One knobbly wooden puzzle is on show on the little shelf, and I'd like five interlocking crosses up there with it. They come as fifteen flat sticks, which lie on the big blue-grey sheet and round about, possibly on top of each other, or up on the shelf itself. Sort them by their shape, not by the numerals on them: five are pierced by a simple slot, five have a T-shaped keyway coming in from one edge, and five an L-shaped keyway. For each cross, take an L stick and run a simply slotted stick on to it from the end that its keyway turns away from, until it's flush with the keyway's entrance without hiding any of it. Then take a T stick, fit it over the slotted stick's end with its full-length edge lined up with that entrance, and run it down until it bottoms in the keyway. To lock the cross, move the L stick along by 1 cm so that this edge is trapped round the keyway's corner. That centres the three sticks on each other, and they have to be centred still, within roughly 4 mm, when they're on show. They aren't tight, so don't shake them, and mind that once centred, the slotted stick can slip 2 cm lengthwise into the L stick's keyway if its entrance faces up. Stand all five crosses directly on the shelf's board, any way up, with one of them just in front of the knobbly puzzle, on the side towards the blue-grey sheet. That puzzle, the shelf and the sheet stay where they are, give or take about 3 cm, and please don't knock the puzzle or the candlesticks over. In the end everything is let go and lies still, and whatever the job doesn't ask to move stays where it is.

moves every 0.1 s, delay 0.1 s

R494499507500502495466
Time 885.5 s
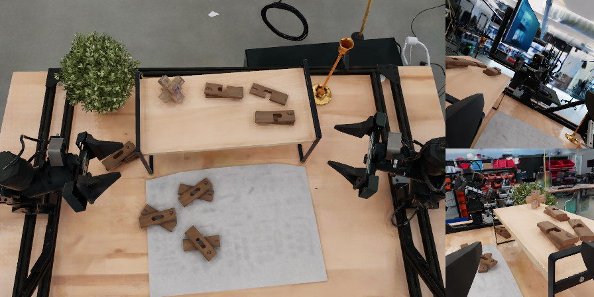C569 R557678326403500525525506597080 L450672313596484525515453413080

R489499514499505490466
R487499517499505485478
R487501516498504481500
R486501518497504479500
R485502518496503480500
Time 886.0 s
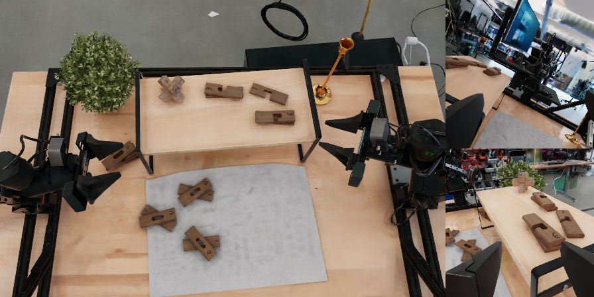C569 R551677332408522531532501595047 L450672313596484525515453413080

R485501519495503480500
R485502519495503480500
R485502519495503480500
R484502520494502481500
R484502520493501481500
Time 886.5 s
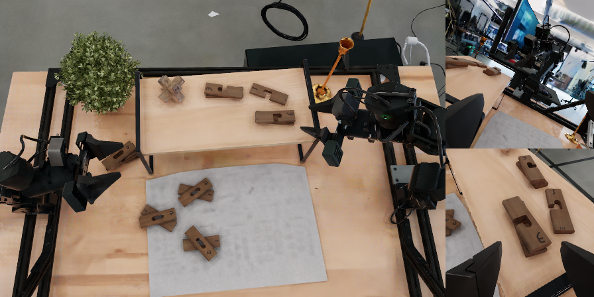C569 R543678342424556533537495593047 L450672313596484525515453413080

R485503521492502481500
R485503520492501481500
R485503519491500481500
R485502518491500481500
R486502517491500482500
